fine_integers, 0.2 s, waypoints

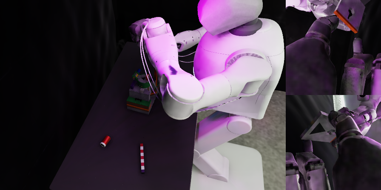R 449 -81 319, 24 97 10, -94 26 -23, 46, tips -53 -66 202, -51 -124 201, -28 -77 98, -6 -78 91, 12 -85 82. L 440 -42 394, 9 -44 -89, 92 -30 24, 38, tips -50 73 197, -48 120 197, -26 79 99, -6 81 93, 13 87 83. Camera 227 890 994, 16 -67 -72, -97 -22 0
44903,-8054,31899,-10769,10883,8853,4613,-5326,-6622,20201,-5130,-12373,20150,-2796,-7712,9802,-640,-7763,9149,1235,-8467,8167,43977,-4167,39411,22245,15343,-2555,3821,-4991,7317,19732,-4820,12038,19731,-2631,7931,9909,-606,8147,9347,1280,8659,8312

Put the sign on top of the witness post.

44902,-8054,31896,-10750,10864,8857,3960,-5358,-6552,20210,-5138,-12391,20151,-2796,-7712,9801,-641,-7764,9148,1235,-8468,8167,44052,-4240,39152,22170,15300,-2528,5831,-5183,6895,19811,-5006,12545,19828,-2631,7932,9908,-607,8148,9347,1280,8659,8312
